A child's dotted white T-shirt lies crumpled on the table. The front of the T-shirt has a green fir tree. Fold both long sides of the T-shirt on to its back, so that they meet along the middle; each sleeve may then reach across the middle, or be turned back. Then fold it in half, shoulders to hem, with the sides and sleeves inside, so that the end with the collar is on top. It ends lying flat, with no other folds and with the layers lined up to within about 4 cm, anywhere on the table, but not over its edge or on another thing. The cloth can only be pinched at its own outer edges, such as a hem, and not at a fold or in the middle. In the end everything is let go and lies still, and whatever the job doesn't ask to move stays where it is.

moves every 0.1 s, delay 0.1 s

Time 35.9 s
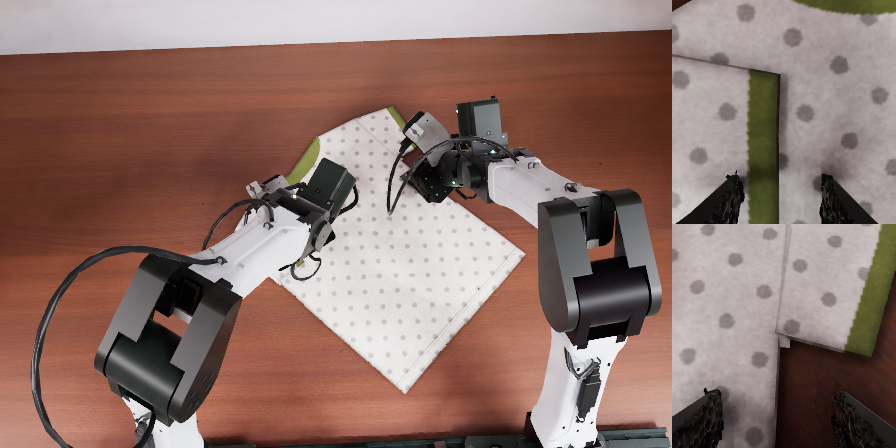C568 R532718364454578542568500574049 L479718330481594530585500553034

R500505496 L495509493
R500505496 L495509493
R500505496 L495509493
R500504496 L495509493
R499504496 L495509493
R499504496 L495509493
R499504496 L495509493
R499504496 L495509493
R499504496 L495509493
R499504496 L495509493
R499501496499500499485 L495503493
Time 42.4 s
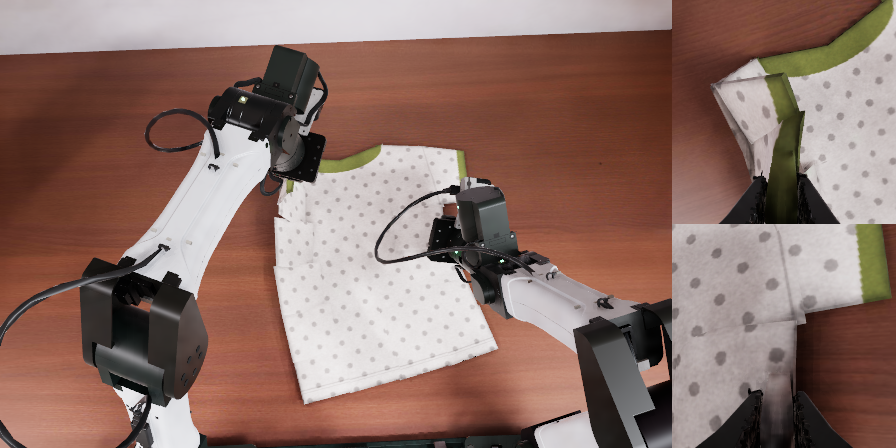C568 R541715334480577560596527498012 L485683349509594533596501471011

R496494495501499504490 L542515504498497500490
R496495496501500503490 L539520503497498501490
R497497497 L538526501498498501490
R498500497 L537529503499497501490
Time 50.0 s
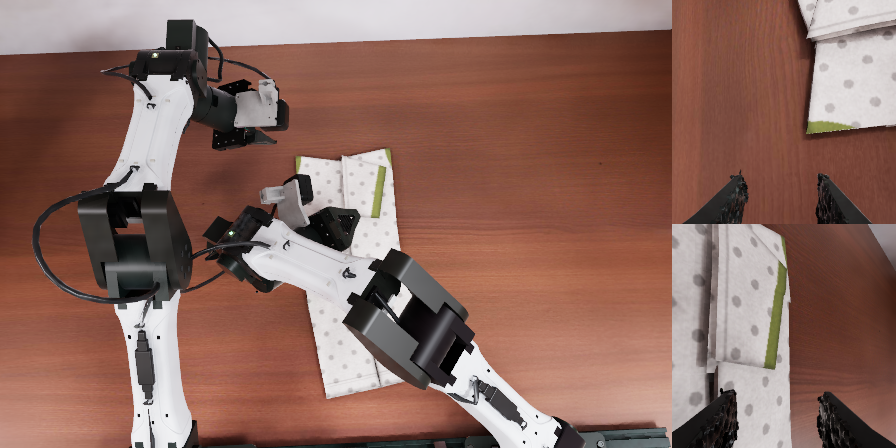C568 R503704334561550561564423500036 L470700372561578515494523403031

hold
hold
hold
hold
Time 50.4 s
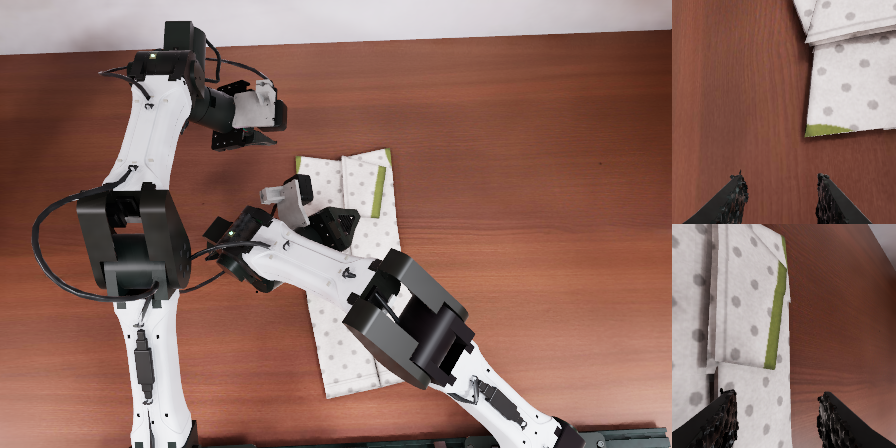C568 R503704334561550561564423500036 L471700372562577515494524403031

hold
R502498505498495501494 L511509498494498501500
R503495509496490503494 L524517496488498501500
R508489508492486501500 L529523497485496501500
R512479511490481501500 L535527496486497501500
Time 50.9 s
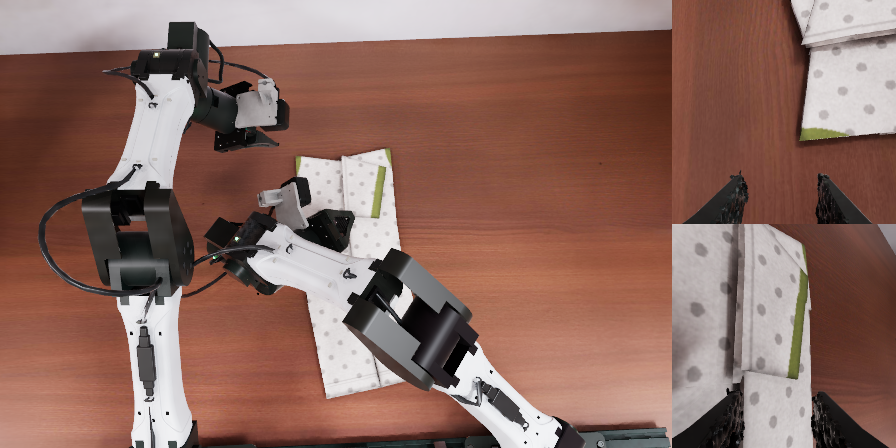C568 R501707336553553565568427505030 L474704371563577509495515401031

R513479516489478502500 L534527496486496502500
R516485515486474499500 L522523498490496502500
R517492513484472497500 L512521501495497502500
R515497511484470497500 L504519501498497502500
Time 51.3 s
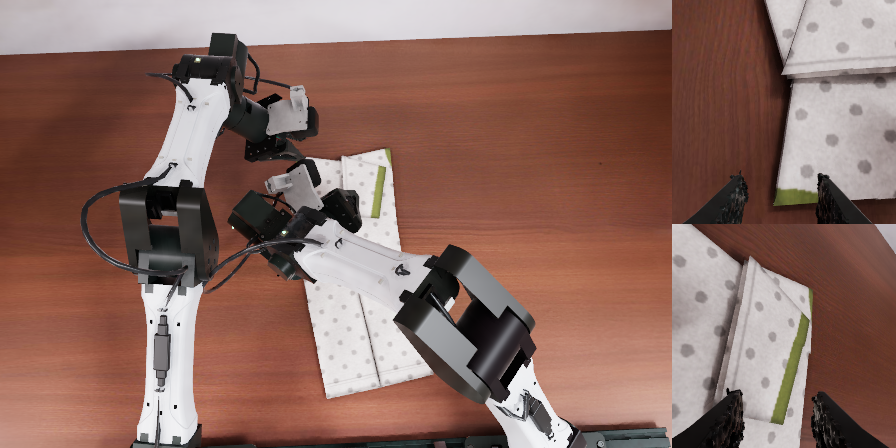C568 R504703344534561572572434521030 L482712370563578501497504400031

R512497511484469498500 L502520501499498502500
R509497511485468500500 L502519496497499503500
R506497512486467502500 L502515497497499503500
R504497511487467504500 L502513497497499503500
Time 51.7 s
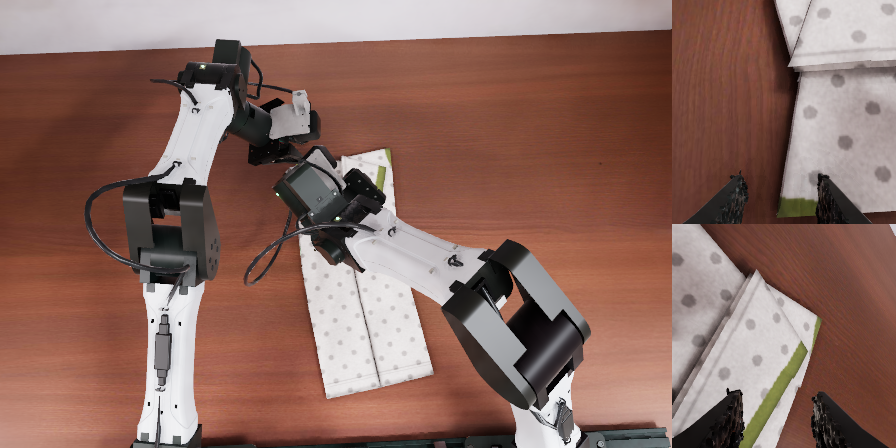C568 R508703351515570570565440546030 L482715371563578502498505400031

R502497510488467505500 L502512497497499502500
R501496509489467506500 L502510497498499502500
R499495509489466508500 L502509497
R497492510490466509500 L502508496498500502500
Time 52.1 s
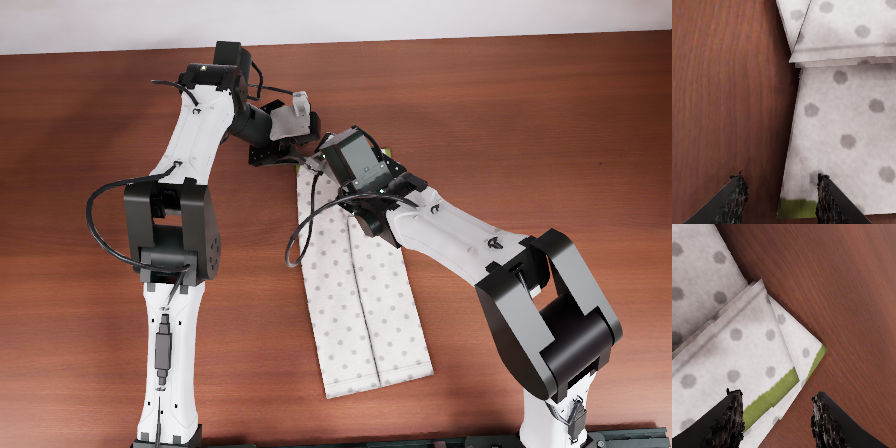C568 R513705356495579561553450569030 L482717370562578502498504400031

R495488512492466511500 L502505497
R491486515493466512500 L502504498
R491491515493466512500 L502504498
R492498513492466511500 L502504498
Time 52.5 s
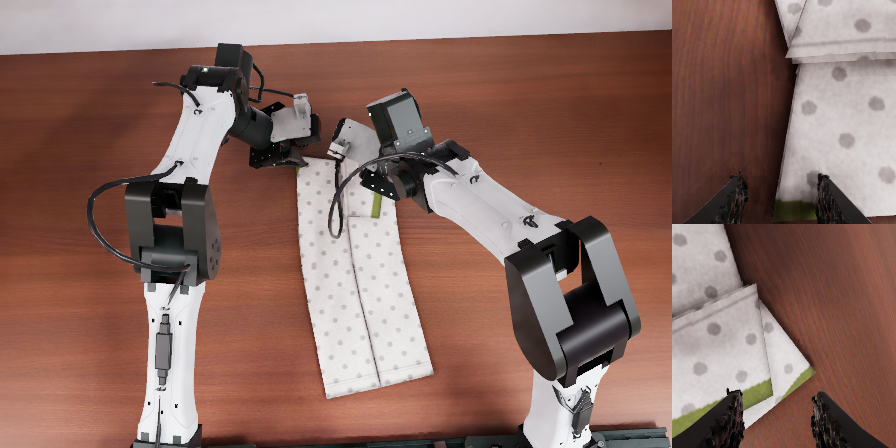C568 R515703363474583549537462585030 L483717370562579501498503400031

R493498512492467512500 L501503499
R493497513494467513500
R493496514495467514500
R493498513496467514500
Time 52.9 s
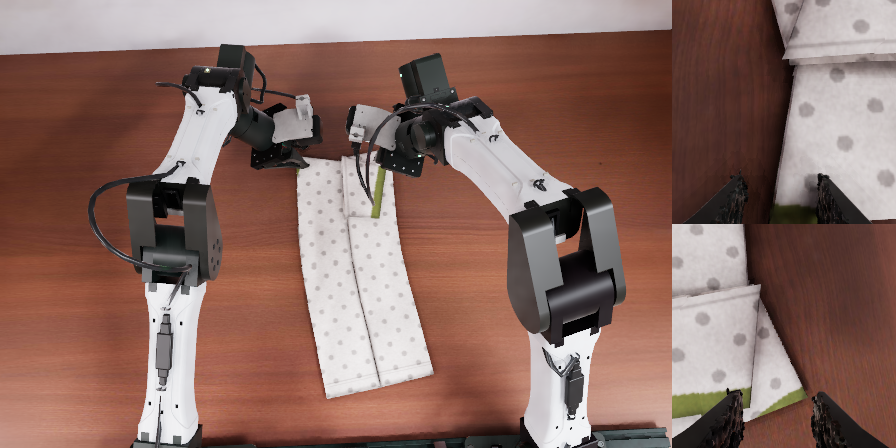C568 R517706368457586528516477596030 L483718370561579501498503400031

R493500513496468515500
R493501512498470515500
R494501513500473515500
R494503509503480513500
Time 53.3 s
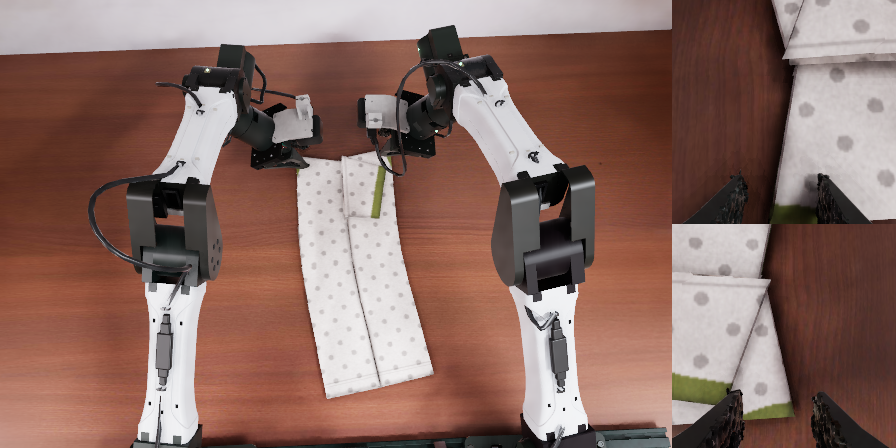C568 R518710372446584505492490599030 L483718370561579501498503400031

R493504507505486511500
R494501501504491509500
R495500500502494508500
R496501499501496507500
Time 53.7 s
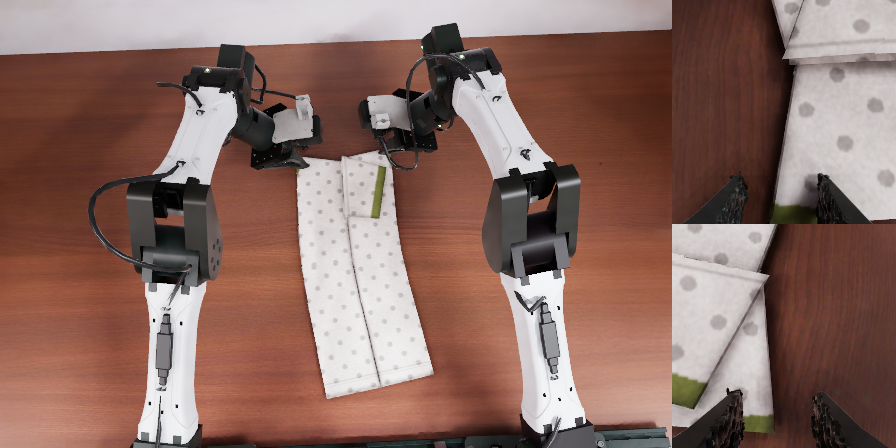C568 R517713374441581502483486598030 L483718370561579501498503400031

R497505499501497506500
R498506499500497505500
R499506496499498505500
R499508495498498505500
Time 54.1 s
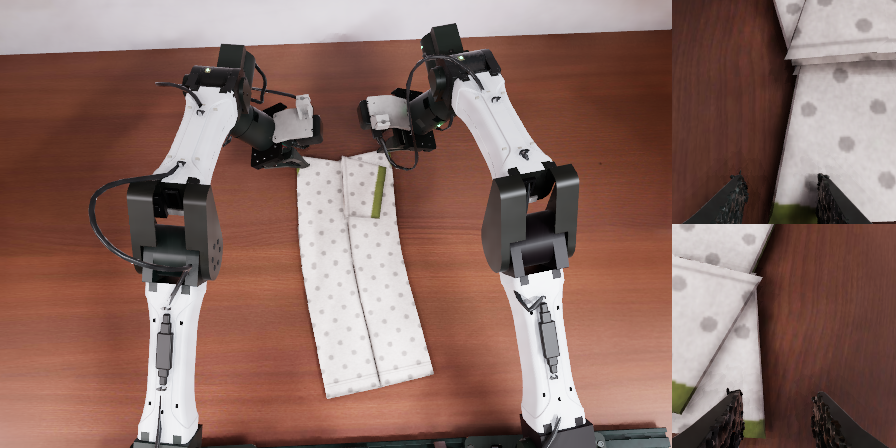C568 R516714375441580503483484597030 L483718370561579501498503400031

R499509495498498505500
R499507494498498505500
R500507494498498505500
R500505494497498504500
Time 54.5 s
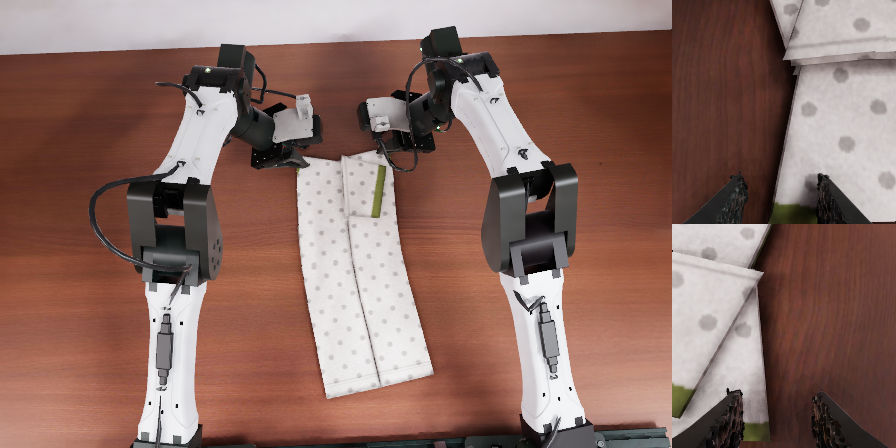C568 R516716375441580503483483597030 L483718370561579501498503400031

R500503495498498505500
R500502496498498505500
R500501495498498505500
R500502496498498504500
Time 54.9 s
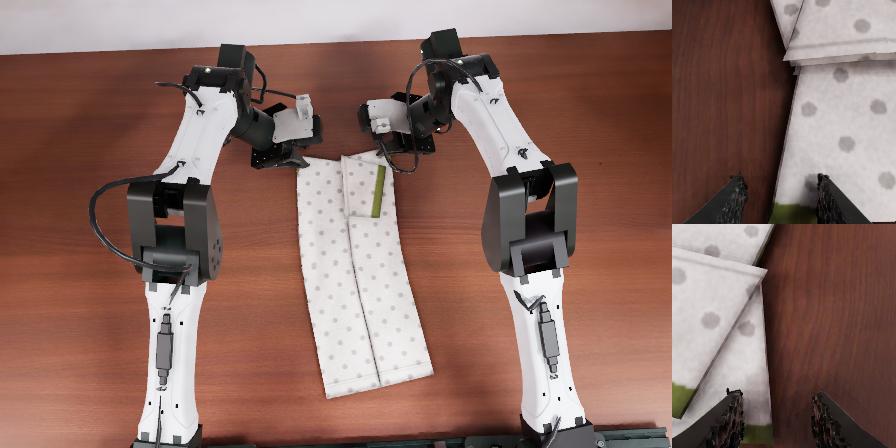C568 R516716375439579502482483597030 L483718370561579501498503400031

R499502496499499502500
R499502497
R499501497
hold
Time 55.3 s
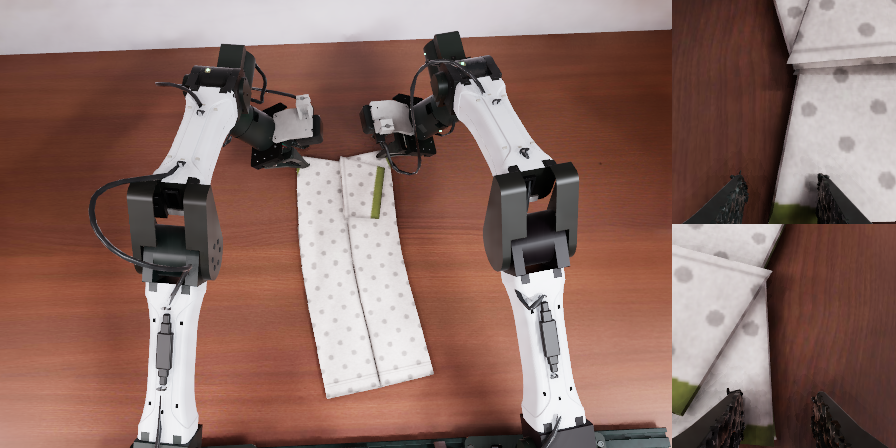C568 R516716374436577500482485597030 L483718370561579501498503400031

hold
hold
hold
hold
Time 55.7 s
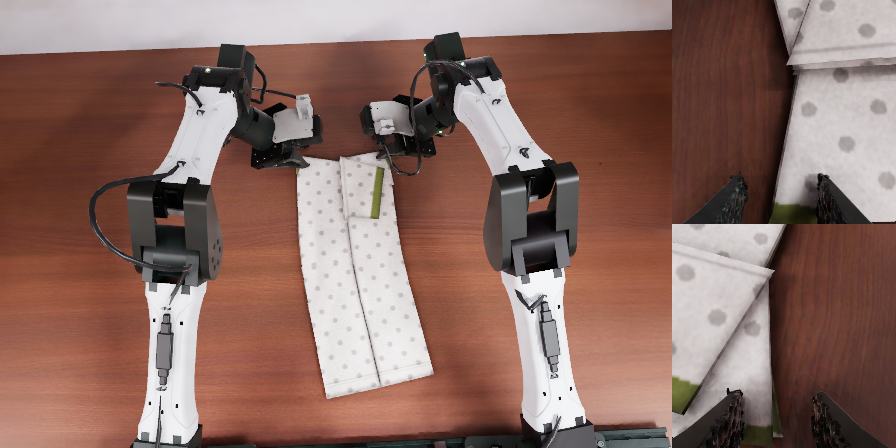C568 R516716374436577500482485597030 L483718370561579501498503400031

hold
R502500501
R502499501
R501500501 L500500500500499500469
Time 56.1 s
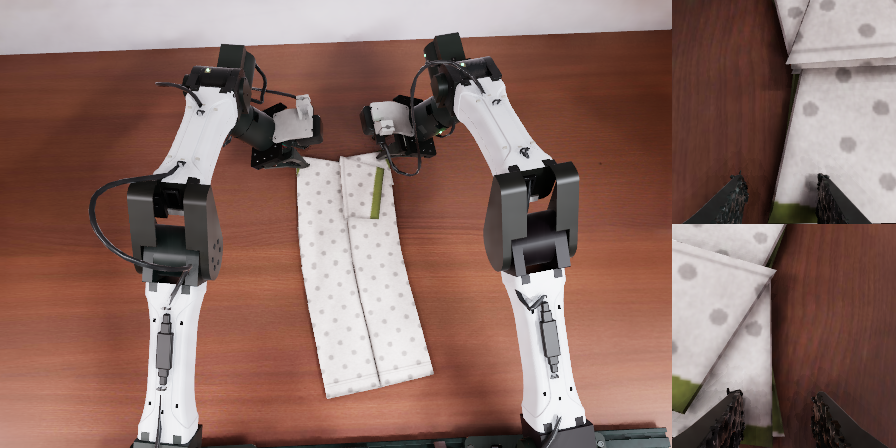C568 R516716374436577500482485597030 L483718370561579501498503400031

R501500501 L500500500500499500469
R501501501500500500470 L499501499500500501487
R501500501500500500470 L499501499499500501487
R500500500500500500488 L499501499500500501487
